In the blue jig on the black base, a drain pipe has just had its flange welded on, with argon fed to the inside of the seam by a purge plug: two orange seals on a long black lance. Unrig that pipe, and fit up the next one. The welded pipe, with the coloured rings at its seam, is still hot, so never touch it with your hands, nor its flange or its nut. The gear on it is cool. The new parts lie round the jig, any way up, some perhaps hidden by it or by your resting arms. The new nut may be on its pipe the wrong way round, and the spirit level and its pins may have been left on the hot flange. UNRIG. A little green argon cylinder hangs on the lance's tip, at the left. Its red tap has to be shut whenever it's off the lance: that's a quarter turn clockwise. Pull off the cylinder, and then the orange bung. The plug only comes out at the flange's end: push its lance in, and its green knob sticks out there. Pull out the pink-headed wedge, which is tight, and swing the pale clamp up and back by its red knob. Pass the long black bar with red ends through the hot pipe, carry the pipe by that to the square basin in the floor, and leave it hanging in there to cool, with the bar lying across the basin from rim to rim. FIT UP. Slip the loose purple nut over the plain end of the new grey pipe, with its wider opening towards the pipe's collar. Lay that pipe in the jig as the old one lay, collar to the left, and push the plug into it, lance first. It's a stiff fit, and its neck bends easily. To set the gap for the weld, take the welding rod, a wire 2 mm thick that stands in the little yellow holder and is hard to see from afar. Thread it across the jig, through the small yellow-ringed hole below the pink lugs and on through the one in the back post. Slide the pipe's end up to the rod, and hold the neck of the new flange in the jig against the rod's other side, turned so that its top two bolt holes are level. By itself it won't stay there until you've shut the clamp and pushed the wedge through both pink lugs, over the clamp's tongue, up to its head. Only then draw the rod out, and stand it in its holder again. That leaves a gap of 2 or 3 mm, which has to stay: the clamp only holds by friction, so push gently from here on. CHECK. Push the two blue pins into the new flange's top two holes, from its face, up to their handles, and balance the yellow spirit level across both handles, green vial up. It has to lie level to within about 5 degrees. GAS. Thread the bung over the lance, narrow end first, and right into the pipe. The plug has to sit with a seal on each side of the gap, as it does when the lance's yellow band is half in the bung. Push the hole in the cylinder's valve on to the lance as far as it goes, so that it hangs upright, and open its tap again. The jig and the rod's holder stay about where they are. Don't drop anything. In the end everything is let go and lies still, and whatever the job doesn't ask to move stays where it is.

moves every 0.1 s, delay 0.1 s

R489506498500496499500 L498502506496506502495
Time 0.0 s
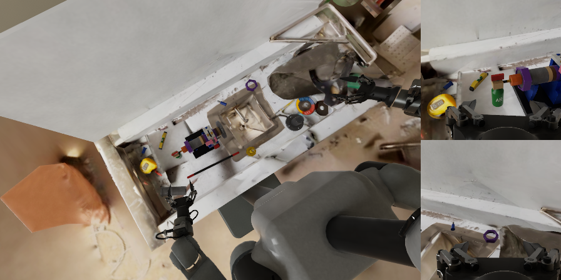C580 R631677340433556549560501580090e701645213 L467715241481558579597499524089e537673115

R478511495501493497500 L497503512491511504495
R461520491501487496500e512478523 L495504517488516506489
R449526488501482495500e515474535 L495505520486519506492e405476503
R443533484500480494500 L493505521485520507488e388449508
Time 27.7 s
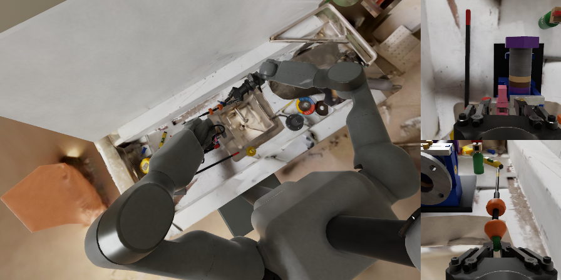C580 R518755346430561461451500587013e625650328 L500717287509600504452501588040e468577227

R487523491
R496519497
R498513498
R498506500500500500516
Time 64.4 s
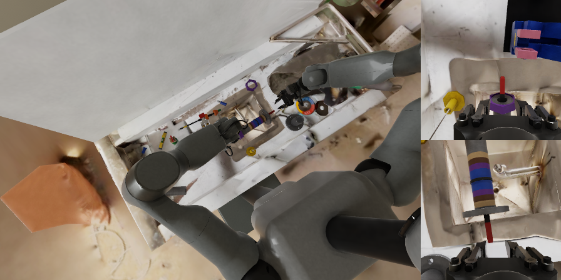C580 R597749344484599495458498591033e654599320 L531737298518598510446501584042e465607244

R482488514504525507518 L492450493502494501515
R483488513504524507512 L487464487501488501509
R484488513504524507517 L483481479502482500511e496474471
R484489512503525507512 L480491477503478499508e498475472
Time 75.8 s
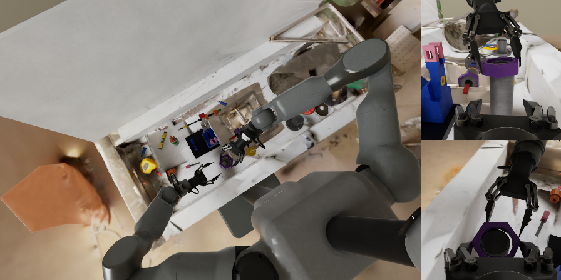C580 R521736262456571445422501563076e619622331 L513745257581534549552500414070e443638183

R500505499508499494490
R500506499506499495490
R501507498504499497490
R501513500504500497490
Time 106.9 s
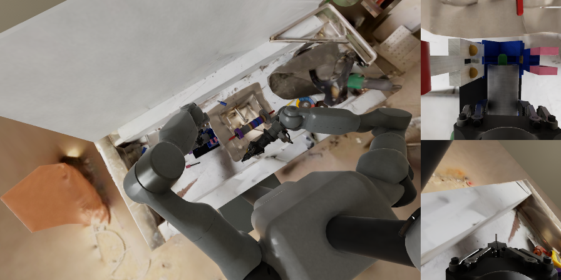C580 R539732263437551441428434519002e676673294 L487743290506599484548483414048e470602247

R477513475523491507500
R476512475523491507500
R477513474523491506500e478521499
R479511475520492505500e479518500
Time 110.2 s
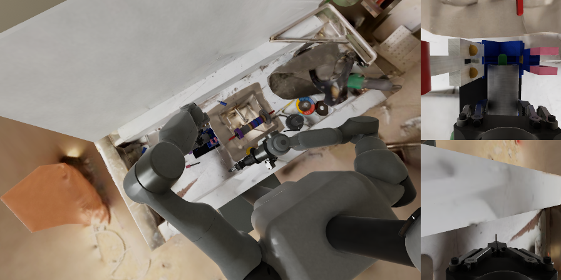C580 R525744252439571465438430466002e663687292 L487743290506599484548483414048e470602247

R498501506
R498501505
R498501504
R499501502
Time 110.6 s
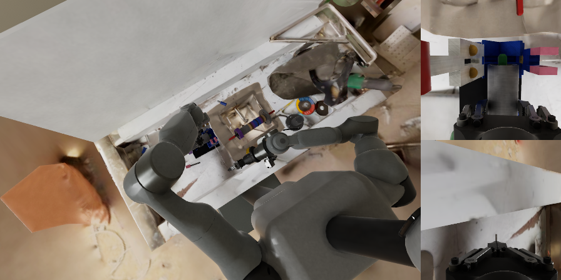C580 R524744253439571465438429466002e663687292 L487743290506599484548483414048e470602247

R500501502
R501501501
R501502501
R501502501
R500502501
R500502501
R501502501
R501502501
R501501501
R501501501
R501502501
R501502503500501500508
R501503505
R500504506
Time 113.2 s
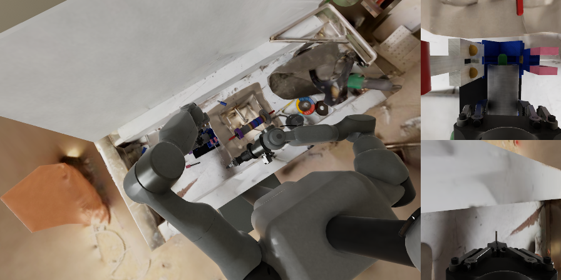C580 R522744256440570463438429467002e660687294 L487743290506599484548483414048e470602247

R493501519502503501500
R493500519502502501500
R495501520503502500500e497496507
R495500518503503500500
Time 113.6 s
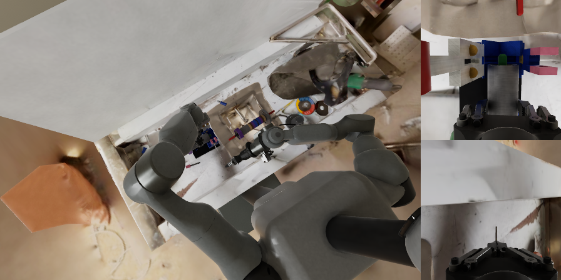C580 R521744258440570462438429466002e659688294 L487743290506599484548483414048e470602247

R496501517502503500500
R497502516502503500500
R497502515502503500500
R498502514502502500500
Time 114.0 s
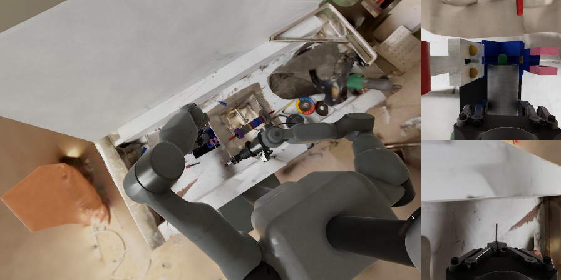C580 R520744259439570463438429467002e659687295 L487743290506599484548483414048e470602247

R498502514
R498502513
R498502513502502500500
R498502512502502500500
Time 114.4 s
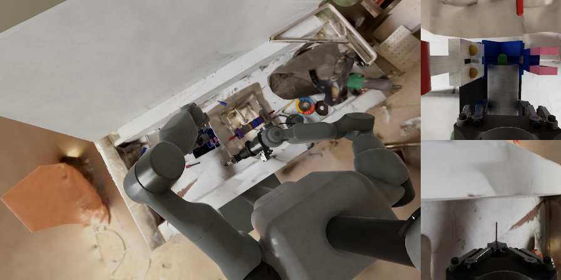C580 R520744259439571463438429466002e658687295 L487743290506599484548483414048e470602247

R498501512
R498501512
R498501512
R498501512
R498502512
R498502511
R498501511
R498501510
R499501510
R499501509
R498501509
R498501509
R498501508
R498501508
R499501508
R499501508
R499501508
R498501508
R498501508
R499501507
R499500506
R499500506
R498500506
R498500506
R499500506
R499500505
R499500505
R499500505
R498500505
R499500505
R501498504
R502496502500500500500
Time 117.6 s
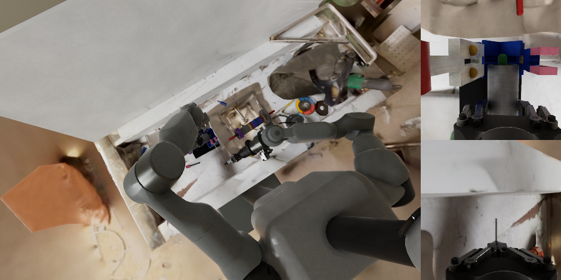C580 R520744261439571464438429466002e659687296 L487743290506599484548483414048e470602247

R502497502
R501499501
hold
hold
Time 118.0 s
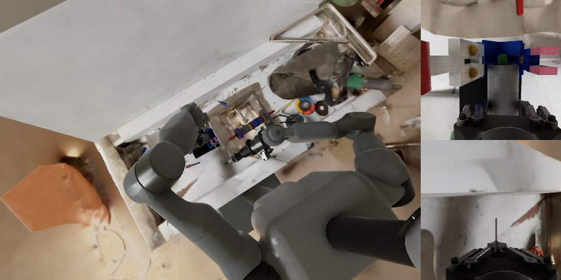C580 R521743261439571464438430466002e659686296 L487743290506599484548483414048e470602247

R501500499
R502500498
R502500497502502501500
R502500496502503501500
R502500496
R501500497
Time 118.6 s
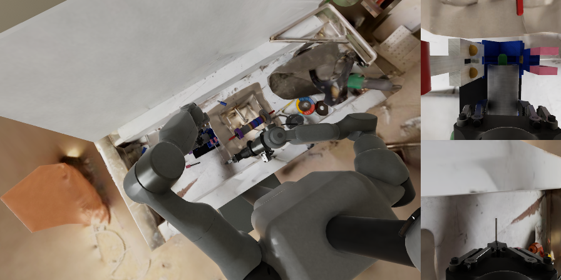C580 R521743261437571468437430466002e660686295 L487743290506599484548483414048e470602247

R501500497
R501500497
R501500497
R501500497
R501500497
R501500497
R501501498
R501501498
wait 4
R502500495500499500505
R504500492
R505500491501500500500
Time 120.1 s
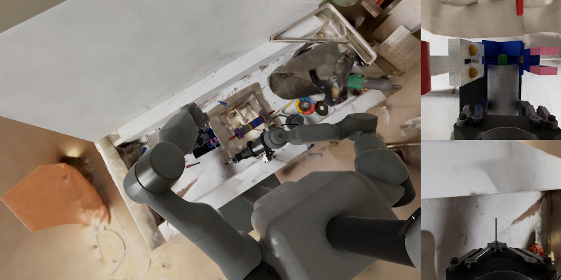C580 R521743260438571468437430466002e661686294 L487743290506599484548483414048e470602247

R504500492501502501500
R504500492502502501500
R504501492502503501500
R501500497
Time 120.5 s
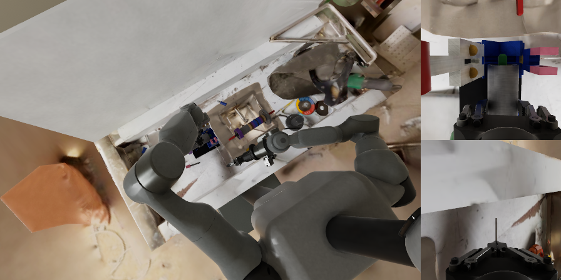C580 R523744258436571471437430466002e663686293 L487743290506599484548483414048e470602247

R499500500
R497500505
R497500505
R496499504
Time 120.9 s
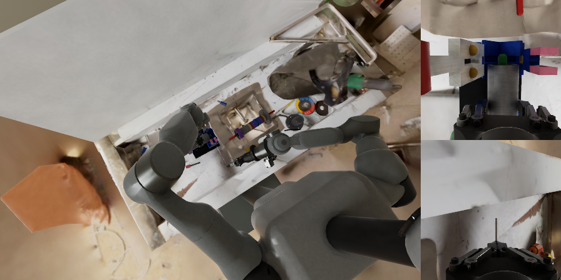C580 R523744258436571472437430466002e664686292 L487743290506599484548483414048e470602247

R496498504
R496499506
R496499506
R497499503
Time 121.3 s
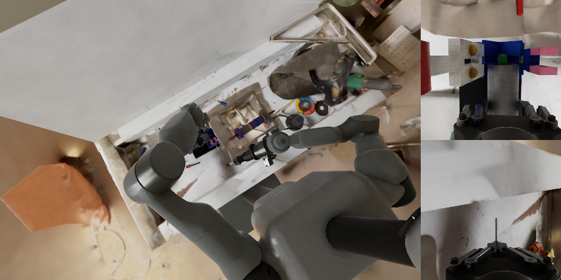C580 R522744259436571472437430466002e663686293 L487743290506599484548483414048e470602247

R498499501
R498499501
R498499501
hold
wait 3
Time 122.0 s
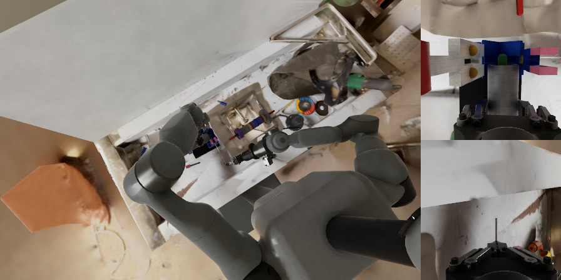C580 R521744260435571472437430466002e662686293 L487743290506599484548483414048e470602247

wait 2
R499500500501499500508
R498499501
R497499502
R498500502
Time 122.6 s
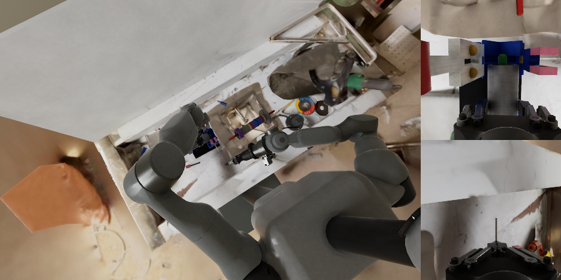C580 R521743261436571472438430465002e662687293 L487743290506599484548483414048e470602247

R498500503
R498500504
R497500505
R497500505
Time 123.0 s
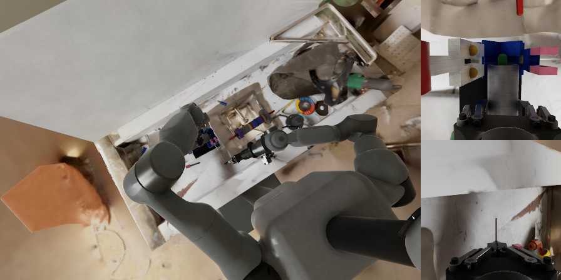C580 R520743262436571472438430465002e661687294 L487743290506599484548483414048e470602247

R498500505
R498500504
R499500502
R499500501
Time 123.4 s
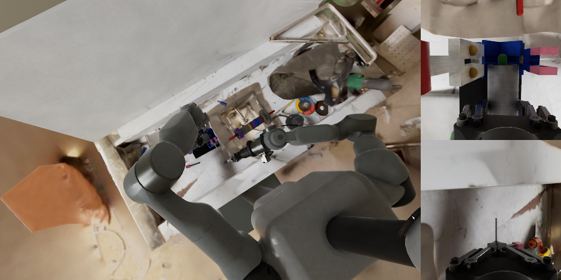C580 R519743263436571472438430465002e660687294 L487743290506599484548483414048e470602247

hold
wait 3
R496500508
R492500515
R489499520
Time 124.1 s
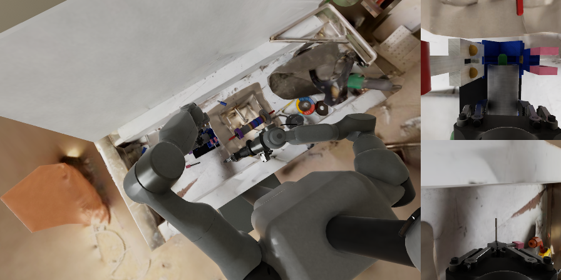C580 R518744265436571472438430465002e659687295 L487743290506599484548483414048e470602247

R488499520
R488499521
R489499521
R490499518
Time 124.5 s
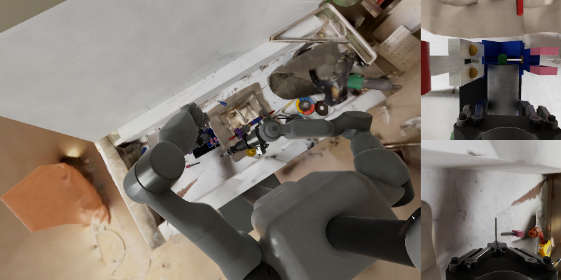C580 R515743272436571472438430465002e656687297 L487743290506599484548483414048e470602247

R491500516e491494511
R494500511e493494511
R496500509
R498501507
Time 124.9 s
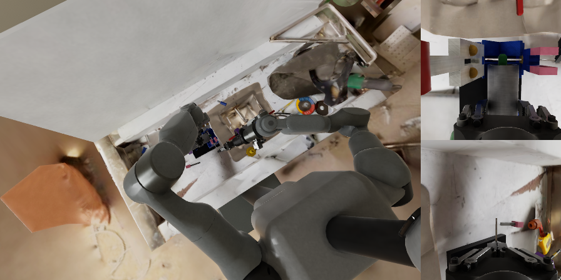C580 R511743278435571472438430465002e653686300 L487743290506599484548483414048e470602247

R497501506
R497500506
R497500506
R498500504
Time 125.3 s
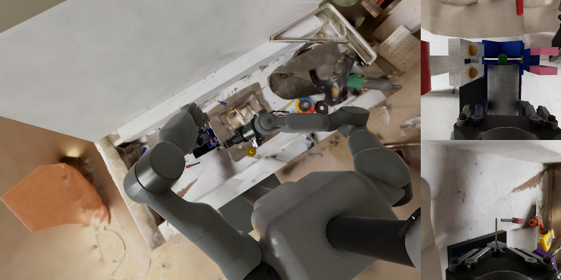C580 R510743280436571472438430465002e651685301 L487743290506599484548483414048e470602247

R499500502e498496505
Re499496505
hold
hold
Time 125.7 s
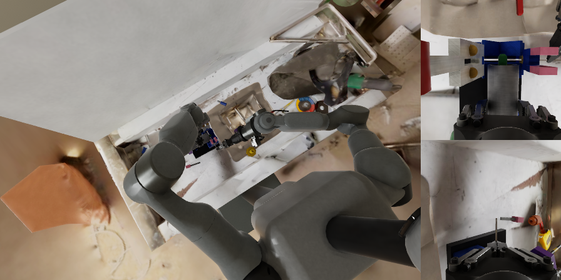C580 R509743281436571472438430465002e651685303 L487743290506599484548483414048e470602247

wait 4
R498500503499500503500
R497500504499501505500
R498501506499501504500
R499501505498501504500
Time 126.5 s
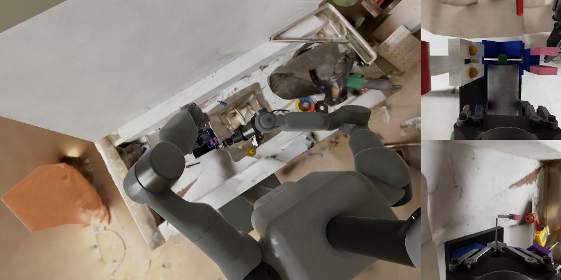C580 R508743282432568472441427466002e652684302 L487743290506599484548483414048e470602247

R498500506498501505500
R498501505499501504500e506495501
R499501505499501503500e504495503
R500501503
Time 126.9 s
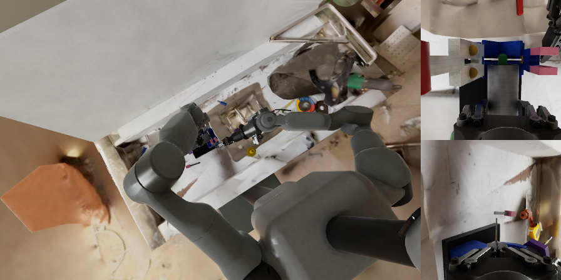C580 R508743283428563471445422469002e654684302 L487743290506599484548483414048e470602247

R500501502
hold
hold
R500500500501500500515
R500500500501500500515
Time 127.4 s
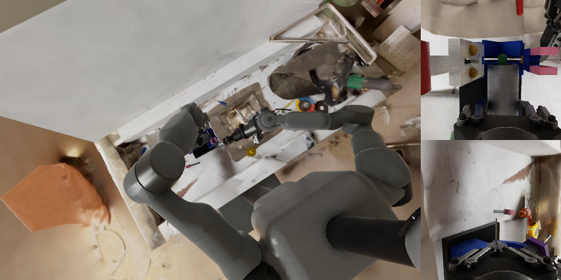C580 R507743284427562471446422470004e655683302 L487743290506599484548483414048e470602247

R500500499500500500510
hold
hold
hold
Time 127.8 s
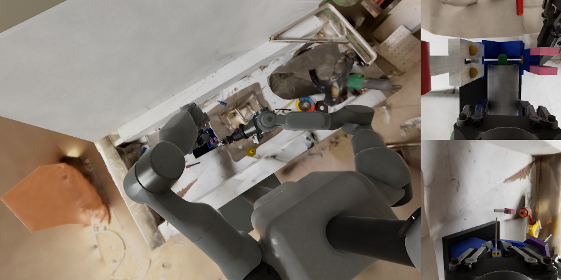C580 R507743284427562471445422469016e655683302 L487743290506599484548483414048e470602247

hold
R511492501
R521485503
R534485510499503496511
R542489515497506492511
R553496521495509487525e534460505
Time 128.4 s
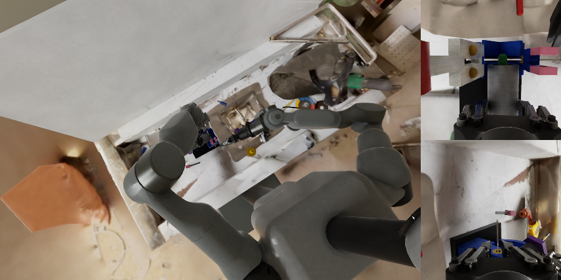C580 R515739285428563471443423471019e661678302 L487743290506599484548483414048e470602247

R561502526493512483520e534456505
R566504529493513482523
R567504529493513482514
R566504530492513483518
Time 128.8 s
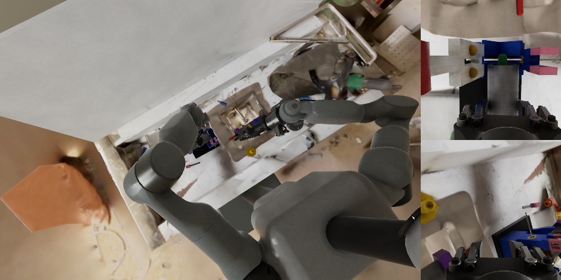C580 R537739293439575474425435490046e674663303 L487743290506599484548483414048e470602247

R565503530492512483512
R566504531493512484507 L501500501
R566504532493513485500 L503500501
R568505532492512485500 L504501502
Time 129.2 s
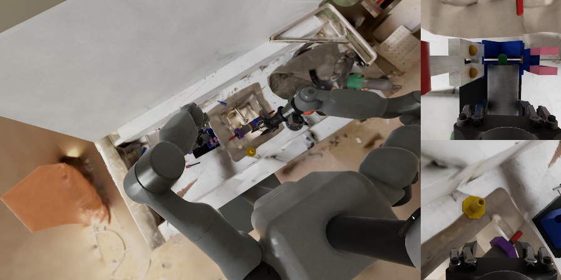C580 R567741303455585472411457514064e685647300 L487743290506599484548483414048e470602247

R567504532493511487500 L505501502
R566503532493512488500 L506501503
R567504530493512488500 L507500504
R567505529493511489500 L508500504
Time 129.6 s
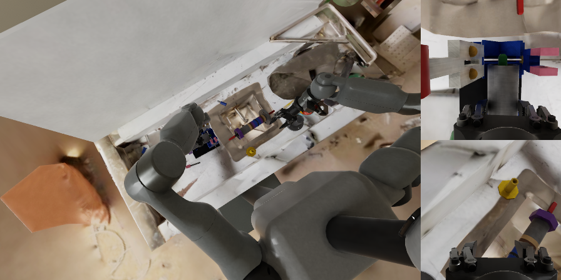C580 R593742314466588467408477532064e691637296 L487743290505599484548483414048e470602248

R567505528493510490500 L508501504
R565505528493509491500 L508501504
R562505527494509492500 L508500504
R549504521496508494500 L508500504
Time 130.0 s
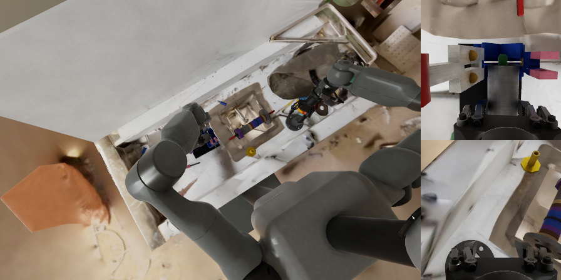C580 R616743323473588462411491544064e693632294 L488743291505599484548483414048e471602248

R538503516497506495500 L506500503
R519502508498503497500 L505501503
R506501504 L505501503
L505500503
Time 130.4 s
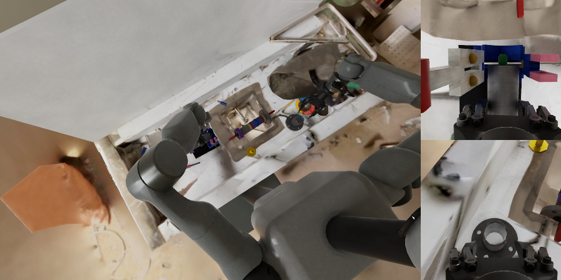C580 R631745329476588460414500551064e693631293 L488743291505599484548483414048e471602249

L505500503
L505500503
L505500503
L505501503
L505500503
L505500503
L505500503
L505500503
L505500503
L505500503
R497510495 L505500503
R495519491 L505500503
R495524486 L505501503
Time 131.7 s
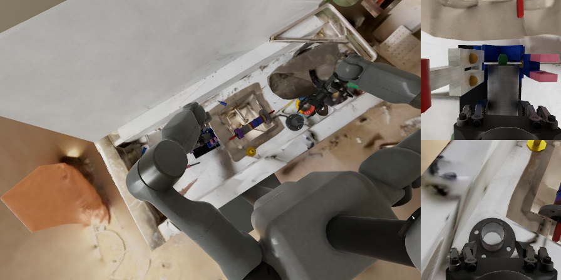C580 R630747329475588460415499552064e693632294 L488743291505599484548483414048e471602249

R494524485 L505500503
R495517488 L505500503
R497511490 L505501503
R499505495500499500460 L505500503
